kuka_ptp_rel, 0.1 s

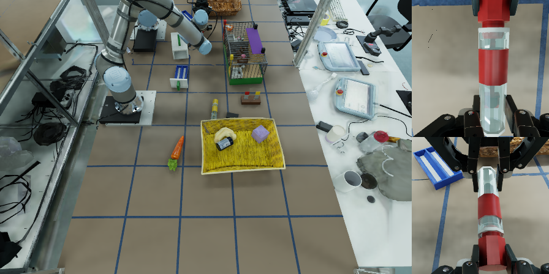R joints 125 -53 106 -173 -55 -45, 398 259 80, 0 71 -70, 100 -1 -2, 31. L joints -72 -88 -135 -46 90 110, 399 367 85, 0 0 -100, -100 2 0, 30. Camera 428 -1120 979, 0 50 -87, 100 0 0

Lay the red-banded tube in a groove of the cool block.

R: PTP_REL {A1 0.04, A2 0.11, A3 -0.11, A4 -0.02, A5 -0.02, A6 0.05}
R: GRIP(0.5)
L: GRIP(0.0)
